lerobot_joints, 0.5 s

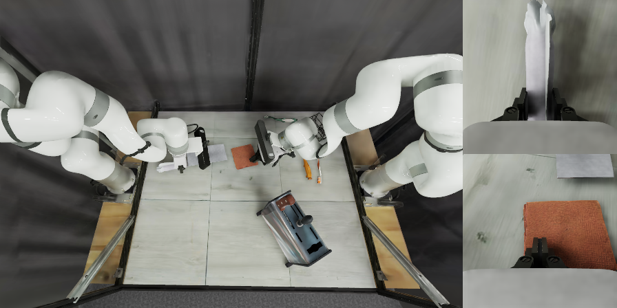R joints 2 23 -13 48 123 27 -141, 105 -32 24, -15 66 -74, 98 22 0, 0. L joints 17 -8 -3 17 -3 33 5, 72 288 34, -3 14 -99, 98 21 0, 27. Camera -276 66 880, 43 0 -90, 1 -100 0
{"right_j1.pos": 1.6, "right_j2.pos": 23.3, "right_j3.pos": -13.1, "right_j4.pos": 48.3, "right_j5.pos": 123.4, "right_j6.pos": 27.0, "right_j7.pos": -141.5, "right_grip.pos": 0, "left_j1.pos": 16.5, "left_j2.pos": -8.3, "left_j3.pos": -2.5, "left_j4.pos": 16.9, "left_j5.pos": -3.3, "left_j6.pos": 33.1, "left_j7.pos": 5.2, "left_grip.pos": 30}

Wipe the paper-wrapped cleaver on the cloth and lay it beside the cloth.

{"right_j1.pos": 1.6, "right_j2.pos": 23.4, "right_j3.pos": -13.0, "right_j4.pos": 48.2, "right_j5.pos": 123.2, "right_j6.pos": 26.8, "right_j7.pos": -141.2, "right_grip.pos": 0, "left_j1.pos": 16.5, "left_j2.pos": -8.3, "left_j3.pos": -2.5, "left_j4.pos": 17.1, "left_j5.pos": -3.3, "left_j6.pos": 32.8, "left_j7.pos": 5.2, "left_grip.pos": 0}
